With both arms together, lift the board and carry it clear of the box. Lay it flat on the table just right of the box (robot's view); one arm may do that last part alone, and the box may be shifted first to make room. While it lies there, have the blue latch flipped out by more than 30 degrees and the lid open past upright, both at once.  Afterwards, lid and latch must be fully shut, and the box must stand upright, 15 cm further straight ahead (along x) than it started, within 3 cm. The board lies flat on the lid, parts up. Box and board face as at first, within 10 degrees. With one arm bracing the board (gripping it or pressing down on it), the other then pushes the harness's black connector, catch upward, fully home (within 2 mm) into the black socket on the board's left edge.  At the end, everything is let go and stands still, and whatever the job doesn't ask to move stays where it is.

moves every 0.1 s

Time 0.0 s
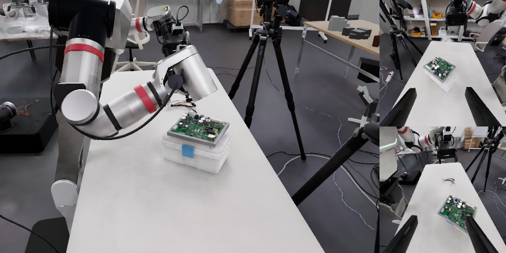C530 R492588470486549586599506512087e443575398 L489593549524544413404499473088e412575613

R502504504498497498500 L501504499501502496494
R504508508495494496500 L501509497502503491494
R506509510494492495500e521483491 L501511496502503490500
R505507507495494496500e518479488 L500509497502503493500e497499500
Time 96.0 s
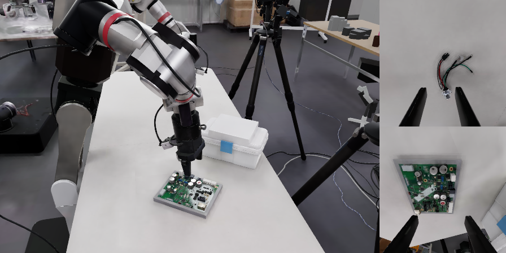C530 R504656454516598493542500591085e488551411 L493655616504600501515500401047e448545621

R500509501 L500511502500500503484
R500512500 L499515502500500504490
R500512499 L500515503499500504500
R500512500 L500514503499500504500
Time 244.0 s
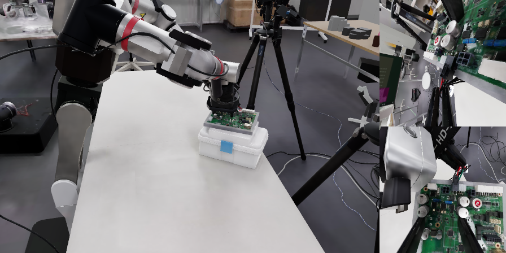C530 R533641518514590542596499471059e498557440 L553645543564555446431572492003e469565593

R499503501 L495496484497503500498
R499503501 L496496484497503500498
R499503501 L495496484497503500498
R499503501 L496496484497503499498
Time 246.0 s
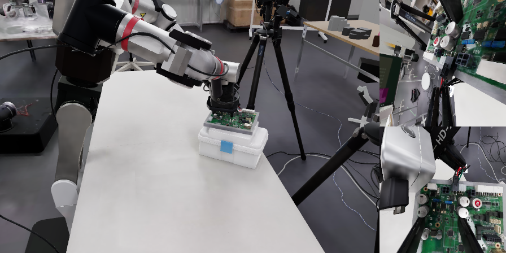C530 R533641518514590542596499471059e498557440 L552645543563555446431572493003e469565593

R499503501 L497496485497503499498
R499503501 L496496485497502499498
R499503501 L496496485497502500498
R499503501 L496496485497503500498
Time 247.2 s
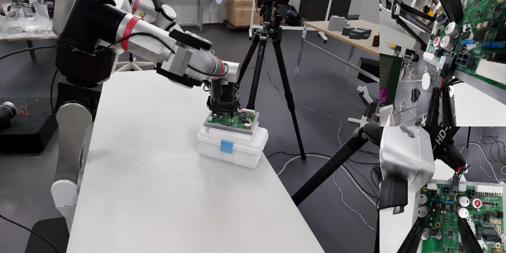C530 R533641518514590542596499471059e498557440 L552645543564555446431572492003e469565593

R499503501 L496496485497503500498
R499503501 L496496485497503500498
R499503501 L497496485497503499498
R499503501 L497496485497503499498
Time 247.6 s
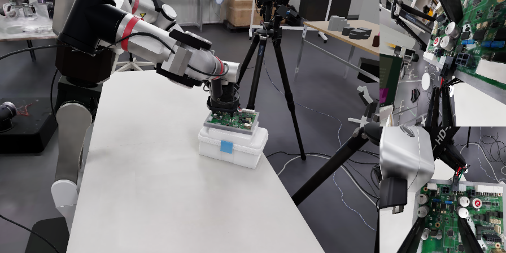C530 R533641518514590542596499471059e498557440 L552645543563555446431572492003e469565593

R499503501 L496496485497502499498
R499503501 L496496485498502500498
R499503501 L496496485497503500498
R499503501 L497496485497503500498
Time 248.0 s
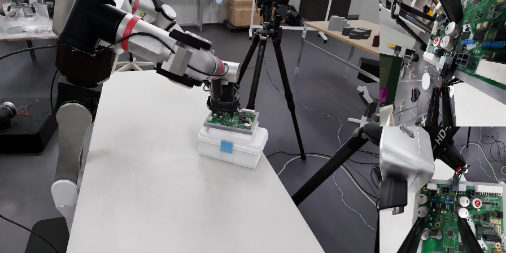C530 R533641518514590542596499471059e498557440 L552645543563555446431572492003e469565593

R499503501 L497496485497503499498
R499503501 L497496485497503499497
R499503501 L497497485497503500497
R499503501 L497497485497502500497
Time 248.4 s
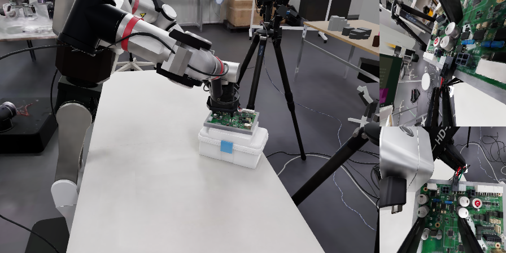C530 R533641518514590542596499471059e499557440 L552645543563555445431572492003e469565593

R499503501 L497496485498502499497
R499503501 L496496485498502499497
R499504502 L496497486497502500497
R500504505 L498497489498502500497
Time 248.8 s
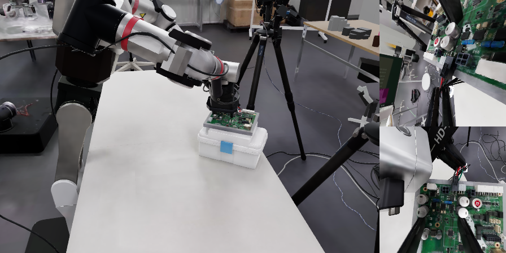C530 R533641516513590540595499470058e499557439 L552645541563555445431572492003e468565593

R500504505e499503504 L498496489498502500497
R501503508 L499496492
R504506514503499499500e499507511 L500498498
R504505517504499499500e499507512 L500498497
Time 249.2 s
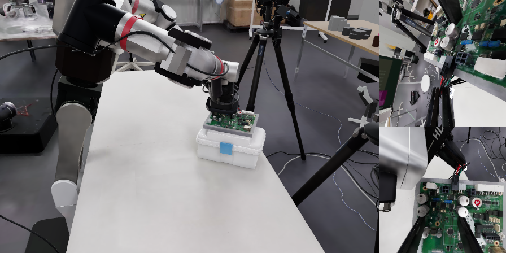C530 R532640514513591539595499470058e498556438 L551645539562554444431572492003e469565593

R503504518504499499500e500507512 L501497498
R507507525505499498500e500510517 L502499504
R506505523505499498500e500509516 L502498501
R504505523505499499500e500508515 L501498500
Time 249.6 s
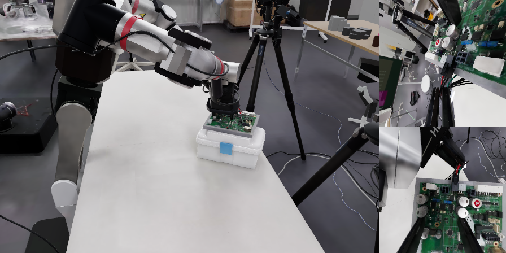C530 R533641513513591538595499470059e498556437 L551644539562554443431572492003e469565593

R501503523505499499500e500508514
R505506532506499499500e500511521 L501500503
R500504524505499500500e500508514
R499503521504499499500
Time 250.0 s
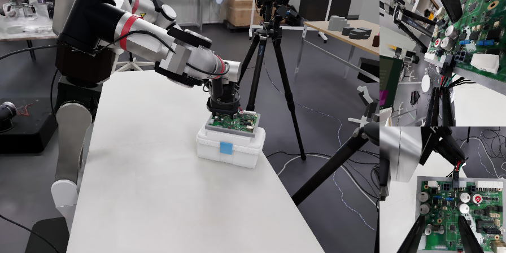C530 R533640512513592537595499470059e498555437 L551644539562554443431572492003e469565593

R501507526505499499500e499510517 L499501498
R499505528506498499500e500509516
R498504527505498499500e500509515
R496503522504499500500
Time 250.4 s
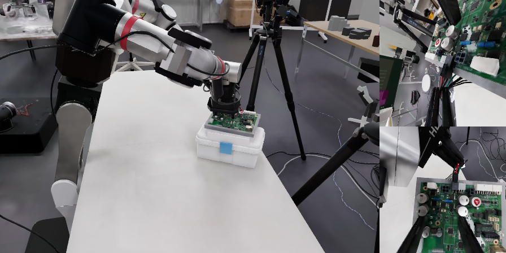C530 R534640513514591539595499470060e498555437 L552644539563554443431572492003e469565593

R497506519503499500500e499507512 L498501495
R495505524504498500500e499508514
R492504523504498500500e499507512
R493503521504498500500e500506511
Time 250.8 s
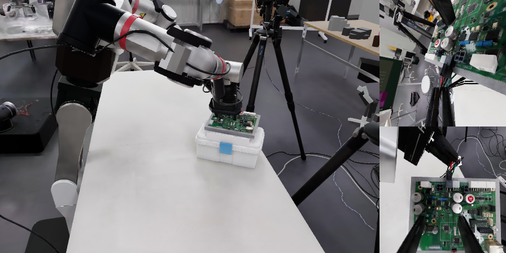C530 R535640511514591538595498468059e498555436 L551644538562553443431572492003e469565592

R492508534505497500500e500512520 L501501504
R490504526504497500500e499508513
R489507535505497500500e499512519 L501500504
R490503520503497501500e499506510 L501500502
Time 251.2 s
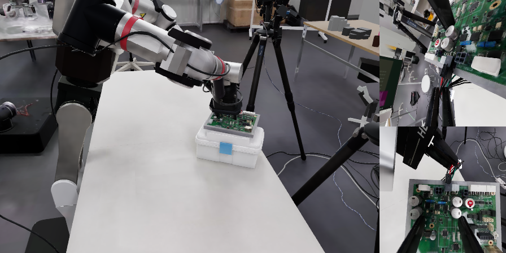C530 R536640513515591538595497468059e498556438 L551644539562554443431572492003e469565593

R490504521504497501500
R490504520504497501500e499507512
R490502514502498501500 L500499498
R488504519503497501500e499506511
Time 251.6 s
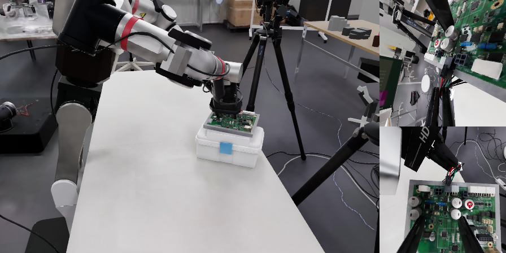C530 R536640514516591539595497468060e498556439 L551644539562554443431572492003e469565593

R489502515503498502500
R487503519503497502500e499506510
R489502515503497501500
R486503520503497502500e500506510
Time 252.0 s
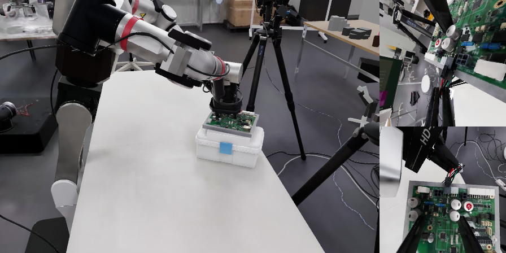C530 R536640514516591540595497469060e498557439 L551644539562554443431572492003e469565593

R489502514502498502500
R488503513502498502500e500504508 L500499498
R489502510
R487504515502498502500e500504509
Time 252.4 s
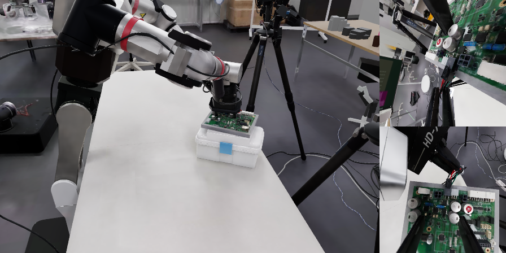C530 R536640515515590540595497469060e498557439 L551644539562554443431572492003e469565593

R490502511
R489503512502498502500e500503508
R491502509
R492502506
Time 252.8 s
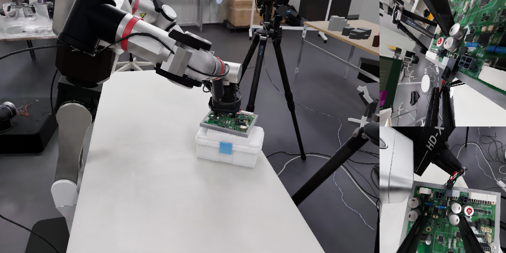C530 R535640516515590541595498470060e498557439 L551644539562554443431572492003e469565593

R493502505
R493502505
R493502505
R493502505
R493502505
R493502505
R493502505
R495500503
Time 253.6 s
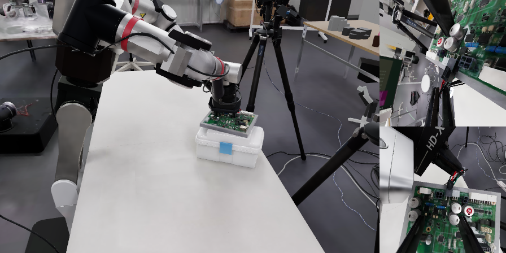C530 R535640516515590541595498470061e498557439 L551644539562554443431572492003e469565593

R498499500500500500500
R498496498
R499494496
R498492495 L500501502
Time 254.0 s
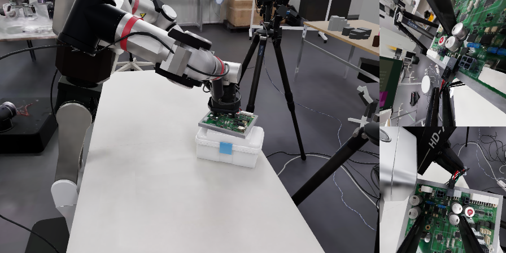C530 R534640515515590541595498470060e498556438 L551643538562553442431572492003e469565592

R498490495 L499502504
R496491496500501500500 L499502504
R496493497500502500500 L499502504
R498495498 L500502503
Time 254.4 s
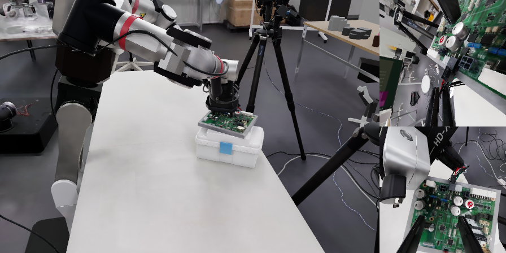C530 R532638513514590541595499468060e498555435 L551644538562553443431572492003e469565593

R498497501501503500500 L500502502
R497498503501504500500
R496499503500504500500
R497499502500503500500
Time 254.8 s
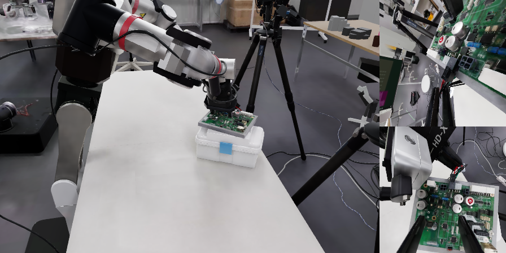C530 R531637513516590540593499464060e498555434 L551644539562554443431572492003e469565593

R497499503500502500500
R498500503
R498502503
R499502502
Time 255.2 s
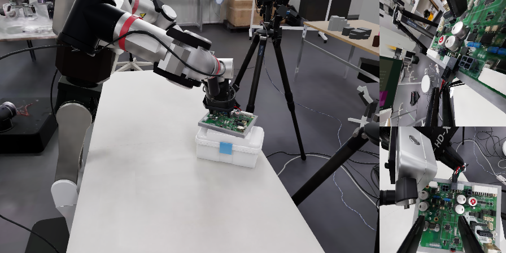C530 R530638514517590540593499462060e498555435 L551644539562554443431572492003e469565593

R500502501
R500503500
R500503500
R500503500
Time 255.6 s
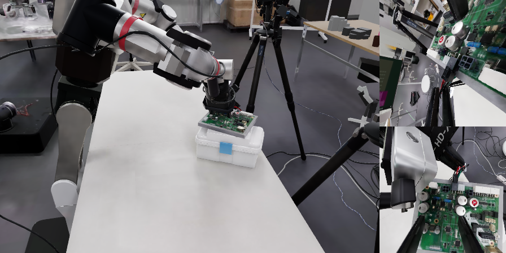C530 R530639514517590540592500462060e498556435 L551644538562554443431572492003e469565592

R500502500
R500503500
R500503500
R500502500
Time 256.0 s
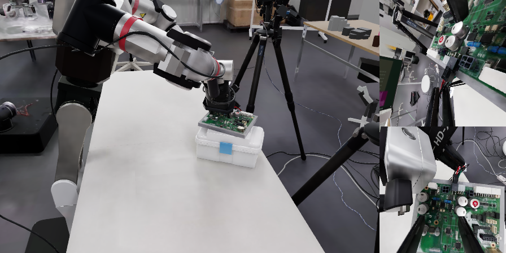C530 R530639515517590540592500462060e498556436 L551644538562554443431572492003e469565592

R500503500
R500503501
R500503501
R500504501
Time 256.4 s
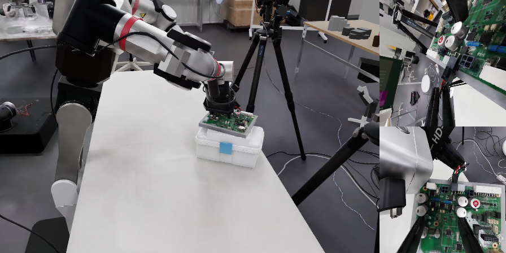C530 R530640515517590540592499462059e498557436 L551644539562554443431572492003e469565592

R499503501
R498501501
R498501501
R498501501
R498501501
R498501501
R498501501
R498501501
R498501501
R498501501
R498501501
R498501501
R498501501
R498501501
R498500500503501499500
R498499500506501498500
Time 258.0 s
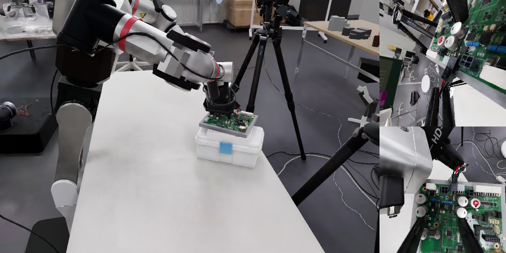C530 R530640515519589542592499461059e497557435 L551644539562554443431572492003e469565593

R498499500505501499500
R499499499505501499500
R499498499506501498500
R499498499504501498500
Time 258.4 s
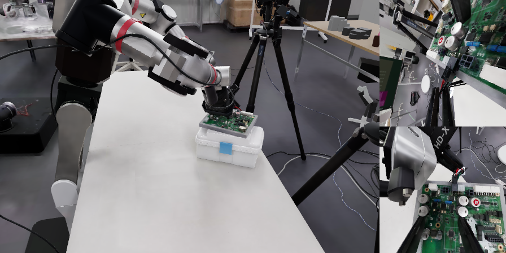C530 R530640515521585549592500460059e495559431 L551644538562554443431572492003e469565592

R500498499504501498500
R501498499505501498500
R502499499503501499500
R502500499 L501500501501500501497
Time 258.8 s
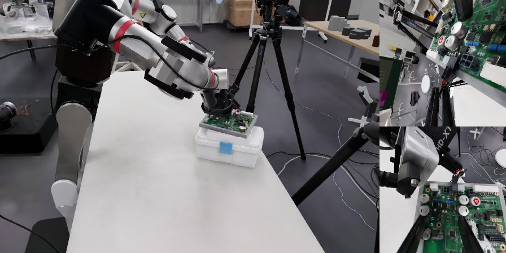C530 R529640515523582552592500460059e494560428 L551644538562554443431572492003e469565592

R502501500 L501500500
R502502500
R501502500
R501501499
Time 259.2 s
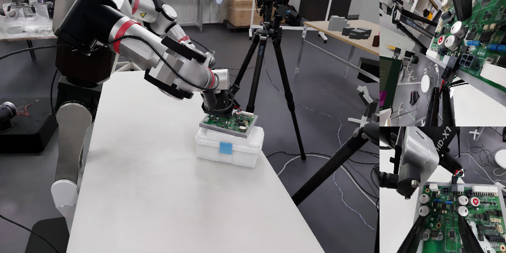C530 R530640515523582553591500460059e494560429 L551644538562555443430571493003e469565592

hold
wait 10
L499500498
L499500497
R500501500 L499500497
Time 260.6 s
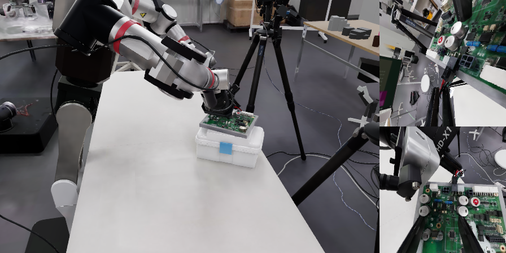C530 R530640515524582553591500460059e494560429 L551644538562555444430571493003e469565592

L498500497
R500501500 L498500496499501500497
L498500495
R501501500 L498500495
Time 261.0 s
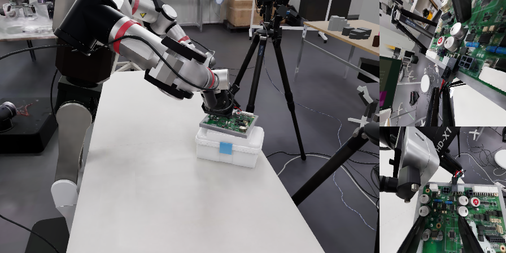C530 R530640515524582553591500460059e494560429 L551644538562555444430571493003e469565592

L498499494
L497499493
L497499493
L497499493498502500497
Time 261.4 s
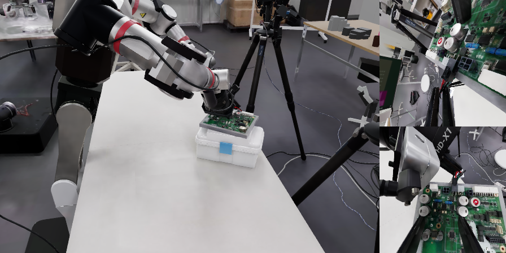C530 R530640515524582553591500460059e494560429 L551644538562555444430571493003e469565592

R500501501 L497499492
L497499491
L497499491
L497499491
L496499491
